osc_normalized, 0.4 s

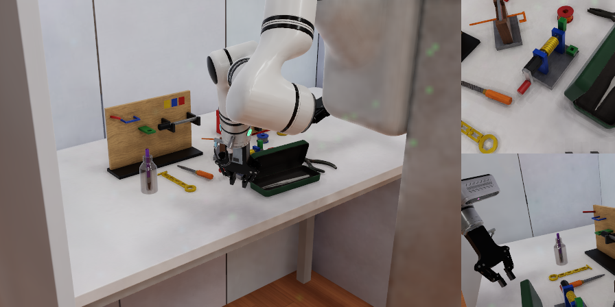R 302 -92 113, 15 93 -33, 97 -21 -14, 66. L 222 153 57, 36 -33 -87, -82 -56 -13, 20. Camera -631 852 578, 72 -57 -39, -62 -78 0

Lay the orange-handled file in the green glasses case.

[0.000, 0.000, 0.000, 0.000, 0.000, 0.000, -1.00, 0.154, 0.093, -0.007, -0.010, 0.149, 0.406, 0.39]
